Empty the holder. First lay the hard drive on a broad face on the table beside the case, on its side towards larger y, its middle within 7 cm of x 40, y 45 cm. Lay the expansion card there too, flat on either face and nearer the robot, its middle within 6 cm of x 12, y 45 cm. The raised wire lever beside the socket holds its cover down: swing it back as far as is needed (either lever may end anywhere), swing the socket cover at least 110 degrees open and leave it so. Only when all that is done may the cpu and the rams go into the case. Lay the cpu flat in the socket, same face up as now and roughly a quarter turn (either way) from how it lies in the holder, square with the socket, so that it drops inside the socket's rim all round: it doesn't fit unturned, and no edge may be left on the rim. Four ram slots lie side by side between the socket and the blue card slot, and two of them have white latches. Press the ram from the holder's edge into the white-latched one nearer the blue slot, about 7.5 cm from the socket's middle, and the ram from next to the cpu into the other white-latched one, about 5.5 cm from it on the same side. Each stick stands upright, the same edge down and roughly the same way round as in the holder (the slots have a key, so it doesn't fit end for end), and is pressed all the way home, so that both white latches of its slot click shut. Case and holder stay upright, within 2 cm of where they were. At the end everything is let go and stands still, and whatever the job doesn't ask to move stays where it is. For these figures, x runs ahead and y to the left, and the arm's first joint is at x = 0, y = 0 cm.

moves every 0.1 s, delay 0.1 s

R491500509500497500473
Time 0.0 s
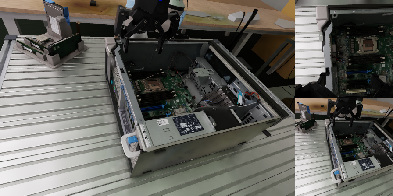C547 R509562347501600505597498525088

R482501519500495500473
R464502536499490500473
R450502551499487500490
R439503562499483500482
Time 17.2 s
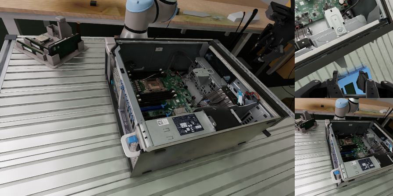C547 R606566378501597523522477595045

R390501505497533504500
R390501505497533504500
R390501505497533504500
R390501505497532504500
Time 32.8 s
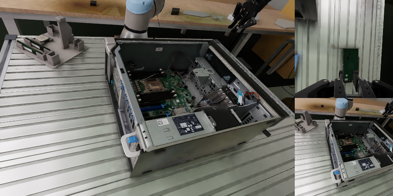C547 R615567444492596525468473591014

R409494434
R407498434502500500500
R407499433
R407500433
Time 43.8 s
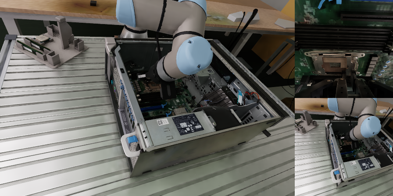C547 R521607375481579559406501467013

R500504502
R500503502
R500503502
R500502501
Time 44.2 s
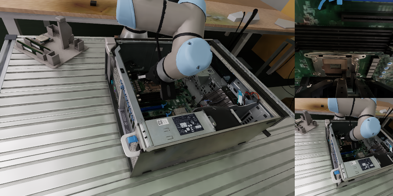C547 R521608375481579559406501467013

hold
hold
hold
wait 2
R500500501500500500487
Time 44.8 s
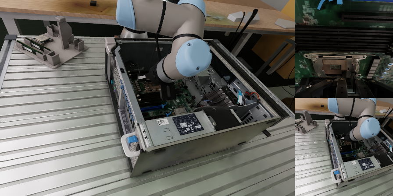C547 R521609375481579559406501467013

R500500501500500500487
R500500501500500500487
hold
R500500501501500500492
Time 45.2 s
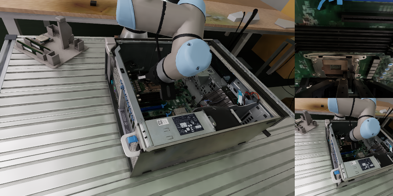C547 R521609375481579559406501467009

R500500501501500500492
R500500501501500500492
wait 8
R500496501498500499492
R501492501496500499492
R501488502495500498492
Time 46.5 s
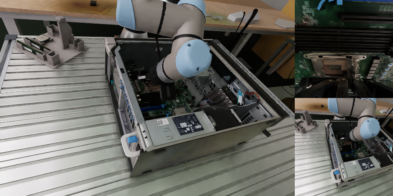C547 R521608375481579559406501467009

R502484502494500498492
R503483503493500497492
R504483503493500497492
R505483503493500497492
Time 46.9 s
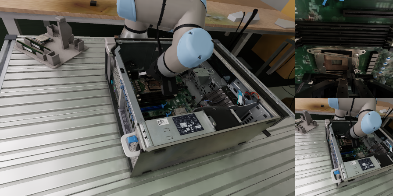C547 R522605376482582554406501467009

R506484503493500497492
R507484504492500498492
R508485504492500498492
R510484505491500497492
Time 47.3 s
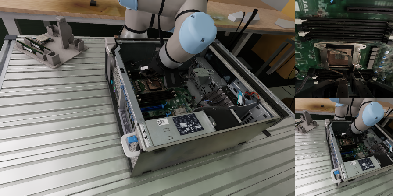C547 R523601376484586549406501467008

R512482506490500497492
R514482507490500497492
R517482507490500497493
R519484508490500497493
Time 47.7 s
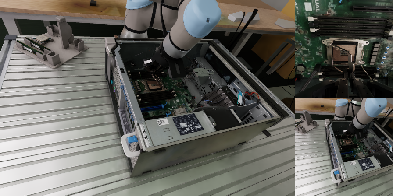C547 R526597378487590542406501467007

R520486508490500497493
R522488508490500497494
R523490508490500496495
R524493509490500496495
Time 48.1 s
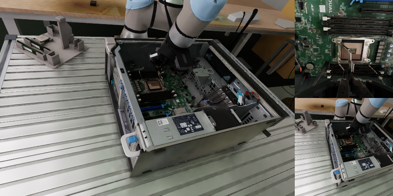C547 R531594380489593534406501467004

R525496509491500496500
R525499509491500497497
R525501509491500497497
R525503509492500497514
